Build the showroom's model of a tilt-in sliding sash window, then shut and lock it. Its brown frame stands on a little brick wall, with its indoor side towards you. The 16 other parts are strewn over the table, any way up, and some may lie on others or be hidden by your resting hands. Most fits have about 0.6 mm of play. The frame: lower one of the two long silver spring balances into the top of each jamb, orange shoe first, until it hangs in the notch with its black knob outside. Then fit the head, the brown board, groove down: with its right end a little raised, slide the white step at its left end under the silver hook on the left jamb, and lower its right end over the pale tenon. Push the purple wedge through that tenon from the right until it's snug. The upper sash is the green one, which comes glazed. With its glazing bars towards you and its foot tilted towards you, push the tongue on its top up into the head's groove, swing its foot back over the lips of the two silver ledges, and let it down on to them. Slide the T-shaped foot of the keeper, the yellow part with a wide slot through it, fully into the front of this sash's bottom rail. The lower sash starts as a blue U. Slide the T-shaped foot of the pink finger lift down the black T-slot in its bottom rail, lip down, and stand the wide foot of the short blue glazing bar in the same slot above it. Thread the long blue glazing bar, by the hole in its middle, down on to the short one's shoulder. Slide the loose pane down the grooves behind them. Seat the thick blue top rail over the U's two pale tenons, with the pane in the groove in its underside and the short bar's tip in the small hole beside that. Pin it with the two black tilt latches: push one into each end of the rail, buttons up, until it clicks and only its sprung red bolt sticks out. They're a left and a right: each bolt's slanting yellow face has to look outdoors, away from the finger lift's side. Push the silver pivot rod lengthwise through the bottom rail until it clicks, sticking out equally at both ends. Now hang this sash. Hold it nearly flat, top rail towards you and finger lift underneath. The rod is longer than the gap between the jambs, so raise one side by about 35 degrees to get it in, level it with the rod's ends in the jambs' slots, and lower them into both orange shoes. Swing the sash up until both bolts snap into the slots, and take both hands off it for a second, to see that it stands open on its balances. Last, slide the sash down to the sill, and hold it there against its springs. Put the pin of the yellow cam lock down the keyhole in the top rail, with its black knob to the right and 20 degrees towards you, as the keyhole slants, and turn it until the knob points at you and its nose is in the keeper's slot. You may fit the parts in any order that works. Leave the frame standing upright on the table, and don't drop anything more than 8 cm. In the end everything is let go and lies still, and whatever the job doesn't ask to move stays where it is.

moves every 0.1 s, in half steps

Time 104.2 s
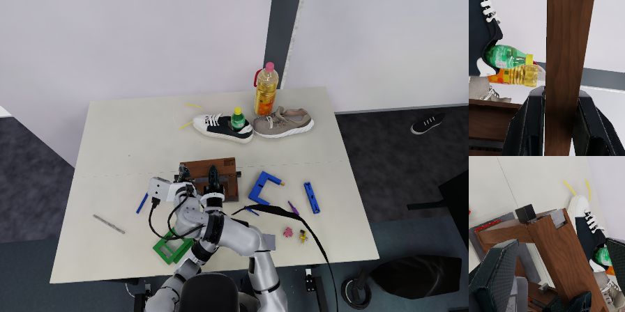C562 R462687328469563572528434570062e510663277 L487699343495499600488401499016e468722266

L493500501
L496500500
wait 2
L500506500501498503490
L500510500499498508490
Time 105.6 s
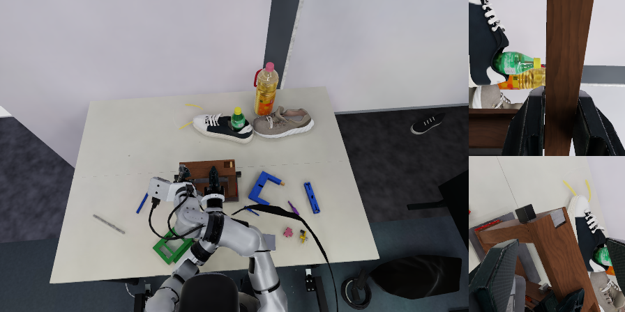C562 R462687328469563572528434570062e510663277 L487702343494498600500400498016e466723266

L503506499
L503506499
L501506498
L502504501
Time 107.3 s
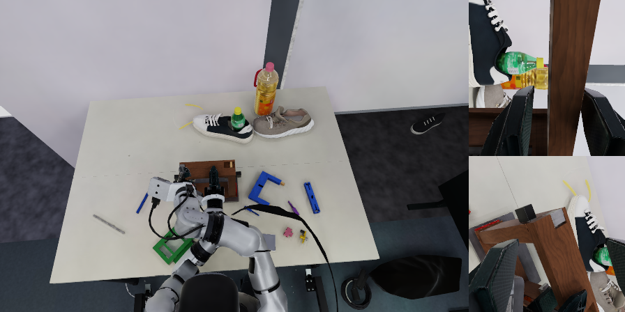C562 R462687328469563572528434570062e510663277 L487702343494499600501400499032e466723266

L499494502
L499496502
hold
L500498474
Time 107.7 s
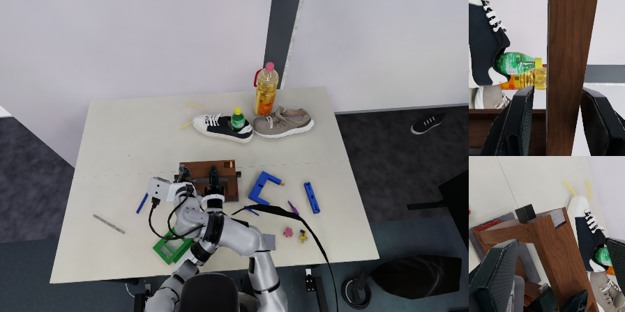C562 R462687328469563572528434570062e510663277 L487702343494499600501400499032e466723265

L502500447
L504496426
L505490422
R524490514495510507477 L504490448
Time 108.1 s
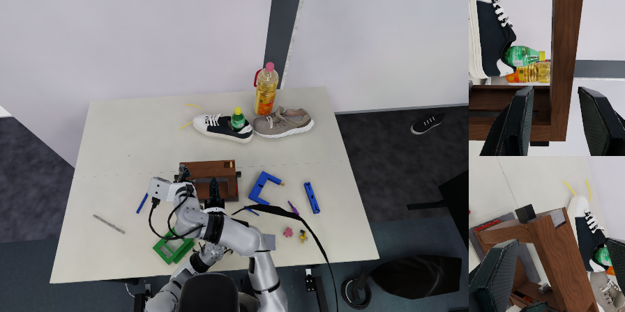C562 R463687328470563572529434570057e510663277 L488703332495499600501400499032e464727260

R550478526491520511477 L502490475
R567474531487526516488 L500496494
R572478529486526518500
R556488521488520514500
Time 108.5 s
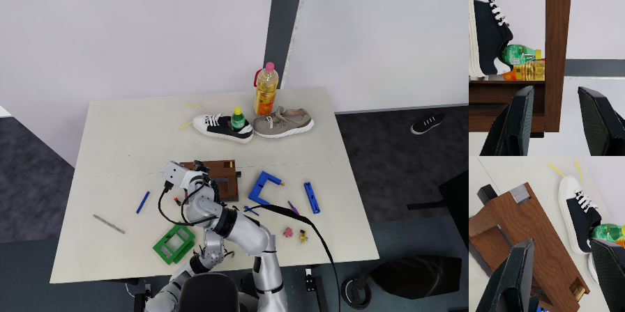C562 R475682334474564573546442567040e515661277 L488702330495498600501400498032e464728259

R555494518485518516500e527486498
R562500518482518519500e533488498
R557500519487516516500
R554508515487514516500
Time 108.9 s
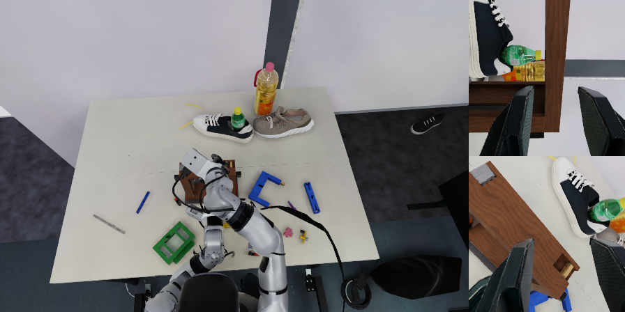C562 R486680338476567571559452565040e521659277 L488702330494498600501400498032e464728259

R560516518484514517500
R561516516485514520500
R557524514486510518500
R558530512486508518500
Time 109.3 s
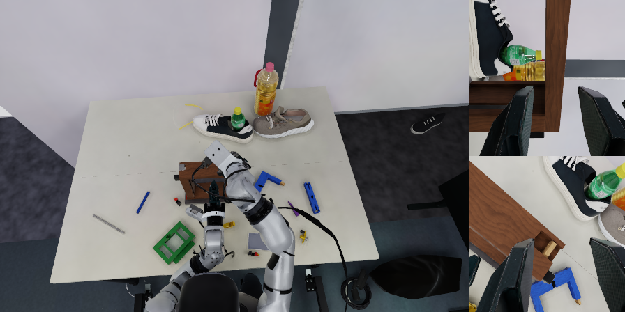C562 R499683342476569568571465561040e529661278 L488702330494498600501400498032e464728259

R558532512488506519500
R553536508491506518500
R552540506491504516500
R548538504494504515500
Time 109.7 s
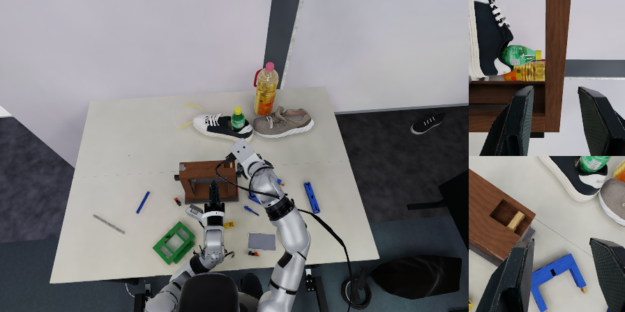C562 R513690344475571566579475556040e540666279 L488702330494498600501400498032e464728259

R545540501495502513500
R544542498497502514500
R544542498497500512500
R539542494500500511500
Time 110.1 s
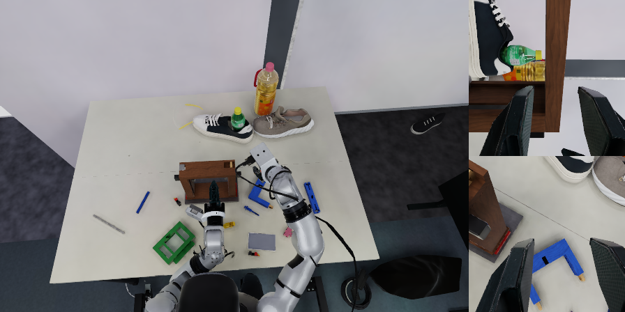C562 R526699344475572565583482552040e550671277 L488702330494498600501400498032e464728259

R538544492501500509500
R536544491501500509500
R535542488503498508500
R534544486503498508500
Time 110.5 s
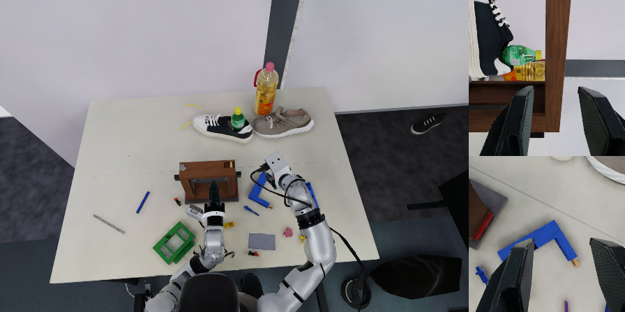C562 R537709342476572565586484549040e558677272 L488702330494498600501400498032e464728259

R533542483504500506500
R529542481504498506500
R529544477504498506500
R527544476503498508500
